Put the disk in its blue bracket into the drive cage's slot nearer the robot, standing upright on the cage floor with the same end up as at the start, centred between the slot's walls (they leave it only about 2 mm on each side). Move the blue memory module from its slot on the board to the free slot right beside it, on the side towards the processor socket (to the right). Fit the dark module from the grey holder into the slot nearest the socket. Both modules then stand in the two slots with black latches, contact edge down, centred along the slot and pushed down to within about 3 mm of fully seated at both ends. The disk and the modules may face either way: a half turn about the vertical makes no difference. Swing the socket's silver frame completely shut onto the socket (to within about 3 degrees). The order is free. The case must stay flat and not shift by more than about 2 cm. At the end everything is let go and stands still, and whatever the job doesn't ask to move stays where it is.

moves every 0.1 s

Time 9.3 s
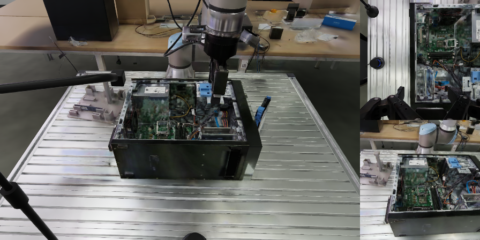C541 R522591382497600502503498600088

R498503503500505500500
R496506506500510500500
R491514514499522500485
R487518520499530500485
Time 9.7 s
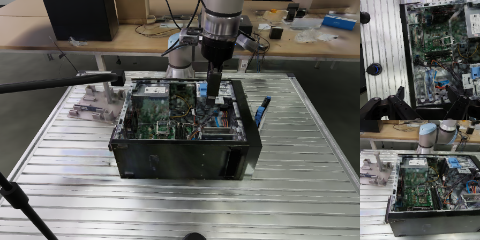C541 R520595385497600503520498598080

R484524526499538499473
R483524526499540499487
R483526527498542499475
R483525526498542500487
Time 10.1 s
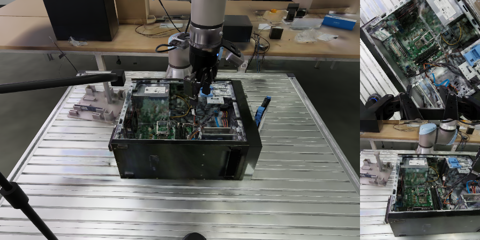C541 R514604394499600502565499576054

R484526527499542500475
R484526526499542500487
R483532526499549499476
R483537526498556499488
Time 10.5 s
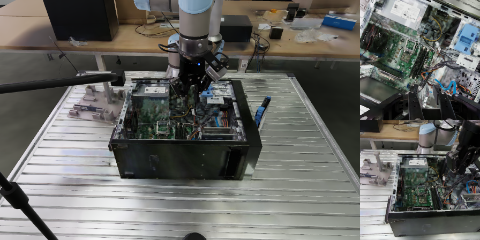C541 R508613402500600501592500538034

R485547523498543500480
R488553520499525500491
R492558512500507500490
R494560508500503500500
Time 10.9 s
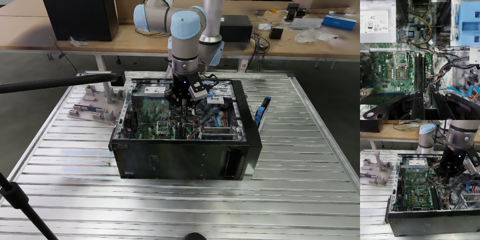C541 R503634410501600500600499498013

R499558502
R499556501
R500541500
R500529500
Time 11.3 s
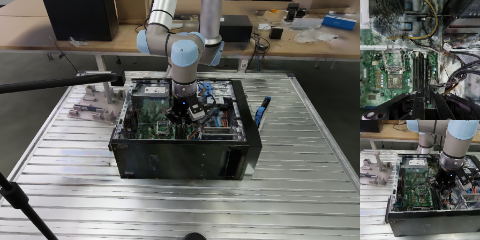C541 R503652410500600500600500498013

R500512500
R500505500
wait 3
R500503499
R500506499
